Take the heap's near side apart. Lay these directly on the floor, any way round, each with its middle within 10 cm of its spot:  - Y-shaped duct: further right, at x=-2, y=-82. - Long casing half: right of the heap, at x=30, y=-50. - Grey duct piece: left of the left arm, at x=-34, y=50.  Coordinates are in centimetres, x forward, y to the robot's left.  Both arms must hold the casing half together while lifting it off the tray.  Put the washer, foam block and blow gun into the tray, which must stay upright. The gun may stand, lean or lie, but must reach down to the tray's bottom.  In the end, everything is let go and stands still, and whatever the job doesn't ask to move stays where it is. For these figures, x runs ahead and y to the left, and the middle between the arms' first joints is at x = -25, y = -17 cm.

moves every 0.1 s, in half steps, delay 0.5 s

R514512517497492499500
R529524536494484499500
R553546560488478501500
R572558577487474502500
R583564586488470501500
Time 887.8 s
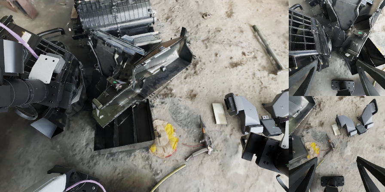C567 R578619260514589544596499471089 L434616302510588546597502474090

R584566588488466501500
R583570586490466500500
R585574585491466501500
R581578580491466501500
R581582575489466502500
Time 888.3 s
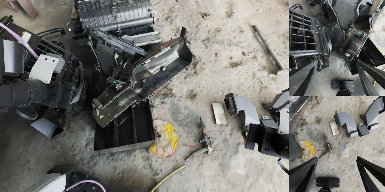C567 R589631270508594534598499480089 L434616302510588546597503474090

R574578568491468501500
R565574560491472504500
R548558542493478505500
R536544531495486503500
R514524510496490505500
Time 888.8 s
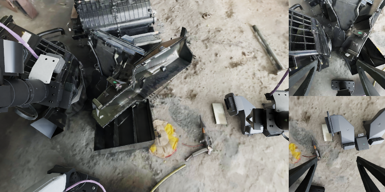C567 R607649287502597525600499498089 L434616302510588546597503474090

R500508500496494505500
R494502492497496507500
R493502490497496507500
R494504492497498507500
R494504492497498507500
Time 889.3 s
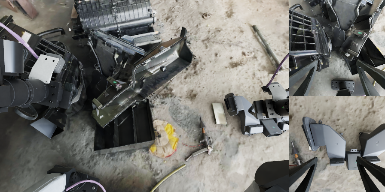C567 R619661298501597523600497509089 L434616302510588546597503474090

R494504495497498507500
R495506496
R494506499
R496506498
hold
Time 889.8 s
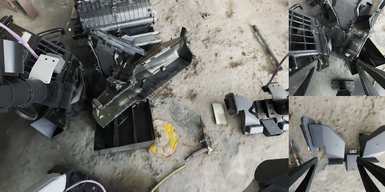C567 R619661298500597522599498510089 L434616302510588546597503474090

hold
hold
R508520509504500495500
R514542517507500493500
R510568515507500493500
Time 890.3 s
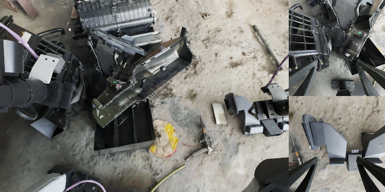C567 R618661297497598521599501511089 L434616302510588546597503474090

R510570515509500492500
R510564515509500492500
R511552516510500490500
R507536514509500492500
R502534506504500495500
R502516506
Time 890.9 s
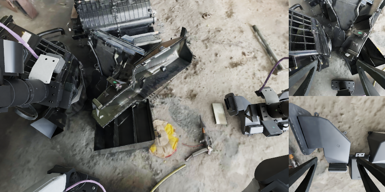C567 R617675296494598518599504511089 L434616302510588546597503474090

R502506506
R501502504
hold
hold
hold
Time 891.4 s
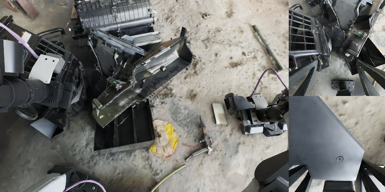C567 R618684296496598520599502511089 L434616302510588546597503474090

R500496500
R502494499
R502494499
R502494499
R502494499
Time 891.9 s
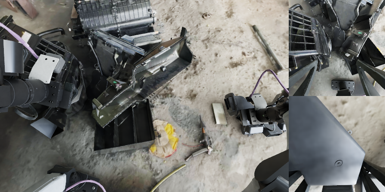C567 R618685297496598521599501511089 L434616302510588546597503474090

R502494499
R502492499
R500492500
R500492500502500499460
R500492500502500499460
R501492502503500501460
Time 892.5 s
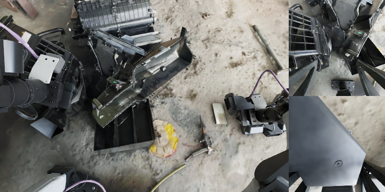C567 R618686296497598520599501511089 L434616302510588546597503474090

R499492503503500501460
R499492503503500501460
R498492504
R499492503
R499492503
R501492504
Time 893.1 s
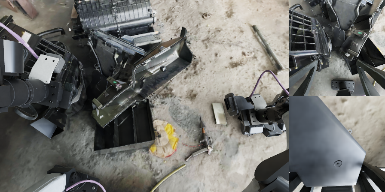C567 R618686296497598520599501511075 L434616302510588546597503474090

R501494504
R501494504
R502496503
R502496503
R502498503
hold
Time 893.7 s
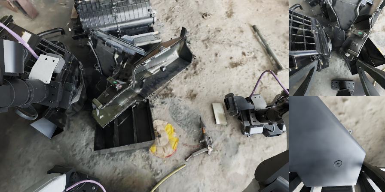C567 R618685296496598520599502511075 L434616302510588546597503474090

hold
hold
hold
hold
hold
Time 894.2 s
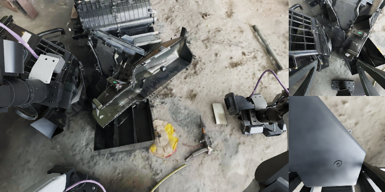C567 R618685297497598521599501511075 L434616302510588546597503474090

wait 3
R499478488497498502490
R496454476495496503490
R507426447497496502490
R526402421502494499490
R543404386502496496490
R549426360501494497490
R541460344496494501490
R533484344493490505490
R528492347495490506490
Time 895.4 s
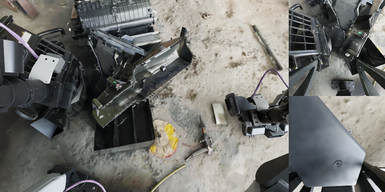C567 R620674290497598522599501512075 L434616302510588546597503474090

R529488351496488505490
R530488353498490504490
R531490355499490503490
R529514359499490503490
R530536363501490502490
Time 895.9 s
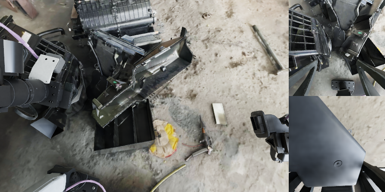C567 R631664262500598522600498508075 L434616302510588546597503474090

R522562395501492504490
R521576428502494503490
R513592469504492502490
R502608496503492505490
R491606504503494512490
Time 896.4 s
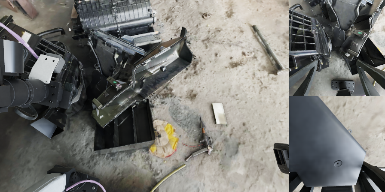C567 R641663231502598521600497505075 L434616302510588546597503474090

R483594504501496516490
R489564505502496513490
R489544505502496511490
R491534504502496511490
R486534505502496511490
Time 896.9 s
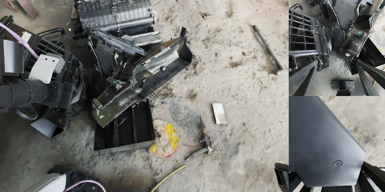C567 R643675220503598521600496505075 L434616302510588546597503474090

R483534504502496513490
R482534502502496513490
R482530502502498513490
R487520502501498509490
R491506501
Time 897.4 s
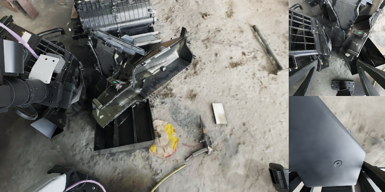C567 R644679220503598521600495506075 L434616302510588546597503474090

R496500501
R496498501
hold
hold
hold
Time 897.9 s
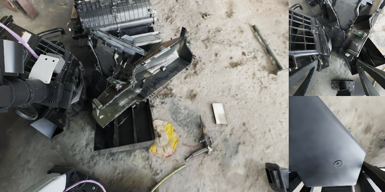C567 R642684221499598522600500507075 L434616302510588546597503474090

hold
hold
hold
R502498499500502500514
R502498499500502500514
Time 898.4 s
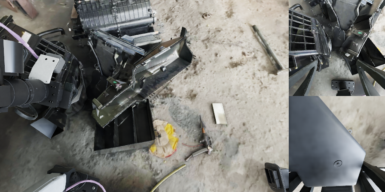C567 R642684221497597522600501507075 L434616302510588546597503474090

R502498499499500498513
hold
hold
hold
hold
R489472498499500506500
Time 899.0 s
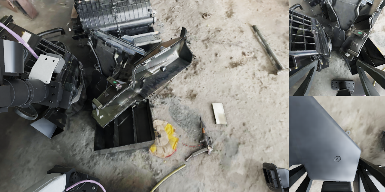C567 R641684221497597523600501507088 L434616302510588546597503474090

R476444497500500510500
R473400504506500508500
R471368510511500505500
R468368524522498500500
R464384537531498496500
R445432557538498498500
R436464576545500498500
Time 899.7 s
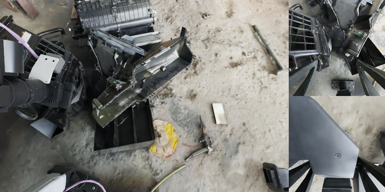C567 R641679221495597523600503507088 L434616302510588546597503474090

R422494605547502502500
R424504632549502500500
R429506655548502499500
R437506659547506497500
R441506657548508496500
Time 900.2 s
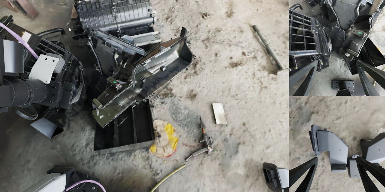C567 R635660227500592538600497507088 L434616302510588546597503474090

R442506656550510495500
R441504654551508497500
R441502654553508495500
R440502643551506497500
R438504630548506499500
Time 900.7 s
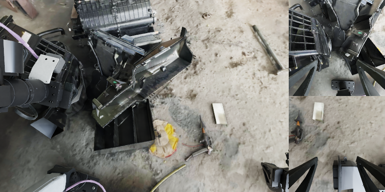C567 R616666254495581558600500509088 L434616302510588546597503474090

R449508598537502501500
R455520569524500503500
R478514539514502503500
R496502522510502500500
R507494514509504499500
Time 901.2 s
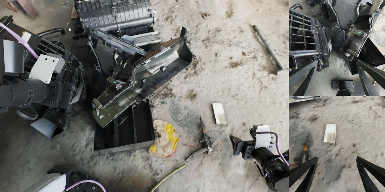C567 R597674279493566574599500510088 L434616302510588546597503474090

R507498510506504498500
R505500507
R503502505
R501506504
R498506501
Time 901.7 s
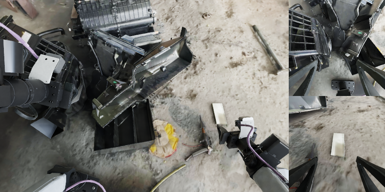C567 R590676287490560579599501511088 L434616302510588546597503474090

R498504501
hold
hold
hold
hold
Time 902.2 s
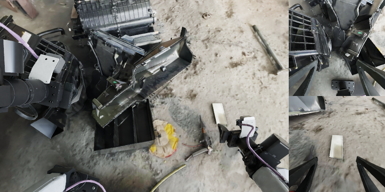C567 R591676288492558581600501510088 L434616302510588546597503474090

R503516515503500498483
R504530531505502494483
R501552540505502497491
R498558543
R499546534503500498500
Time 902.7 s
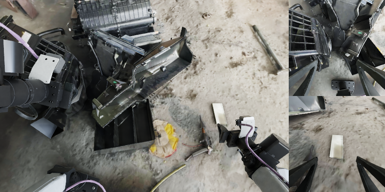C567 R591676288492558581600501509088 L434616302510588546597503474090

R500532529502500499500
R506508523
R512492521507502495500
R511492512
R510492510
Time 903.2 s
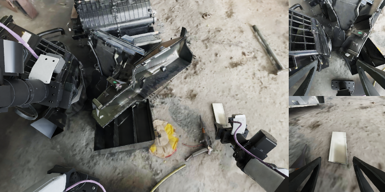C567 R589688293491560580599502510072 L434616302510588546597503474090

R508494509
R507494507
R506494508
R505494507
R503496505
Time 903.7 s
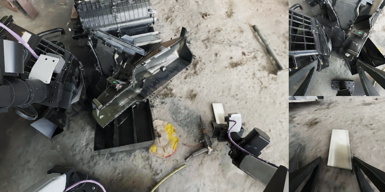C567 R589690295491559580599501510072 L434616302510588546597503474090

hold
hold
hold
hold
R500500500498500501460
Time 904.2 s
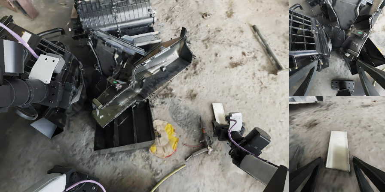C567 R589689296492558581600500510072 L434616302510588546597503474090

R500500500498500501460
R500500500498500501460
R498502497498498501460
R497504495498498501460
R498502497498500501460
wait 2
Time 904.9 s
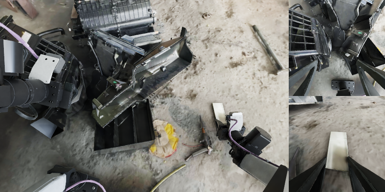C567 R590689296492558581600500510047 L434616302510588546597503474090

R492490471489502505490
R486480444478506510490
R476450429461518514490
R467428423450528515490
R449418443443542515490
R428422462438552519490
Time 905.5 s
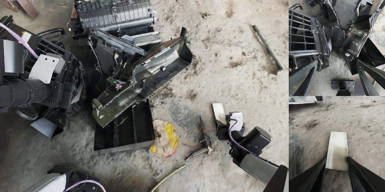C567 R589689296492559581600501510047 L434616302510588546597503474090

R396432469435560522490
R381440461434568524490
R372438455439570525490
R369432454444572524490
R372432455449574525490
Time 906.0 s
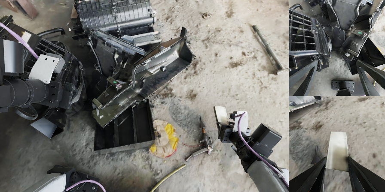C567 R581672290497575567600507496047 L434616302510588546597503474090

R371440457450574527490
R369454457450574530490
R369454457451574531490
R366452461454578532490
R360450462455578533490
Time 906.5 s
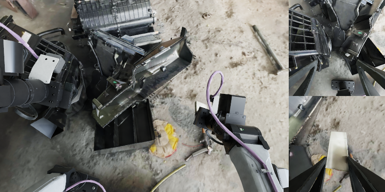C567 R549654291499591542592518465047 L434616302510588546597503474090

R361456464456578535490
R365464462457578537490
R390482459457572532490
R408496461457564529490
R446512467465548519490
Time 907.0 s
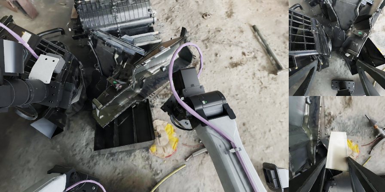C567 R517641291490597523568524430047 L434616302510588546597503474090

R472522470471532510490
R493516478481520504490
R500516483486512500490
R503514486489506498490
R503516486491502497490
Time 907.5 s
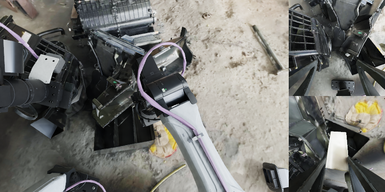C567 R492636288474596510533519407047 L434616302510588546597503474090

R505514487492502496490
R505514487492502496490
R505512489493500497490
R503506493
R502504496
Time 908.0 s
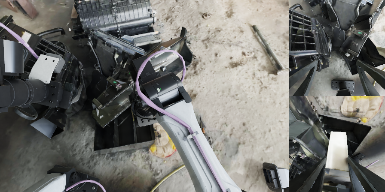C567 R491636286472596508525515404047 L434616302510588546597503474090

hold
hold
hold
hold
hold
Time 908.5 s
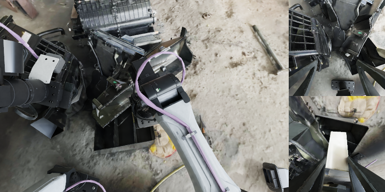C567 R491638285473596505524512404047 L434616302510588546597503474090

R497522507509500496490
R495544513518498495490
R492564510520498494490
R491552516528498498490
R493544522528500502490
R496546522527500504490
R496544522524500503490
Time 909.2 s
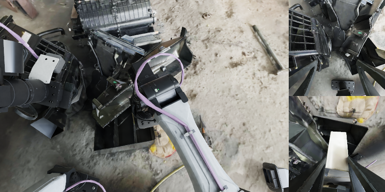C567 R492645283476597501525507403047 L434616302510588546597503474090

R495540521520500501490
R495524521518500502490
R497514517516502501490
R499500516513502501490
R499488516513502501490
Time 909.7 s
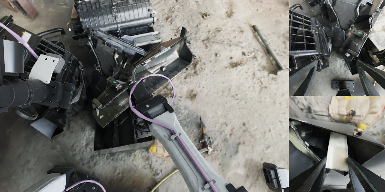C567 R492664280480598502528507404047 L434616302510588546597503474090

R500484514510502500490
R500484514510502500490
R500484514510502500490
R500484514510502500490
R502486513510502500490
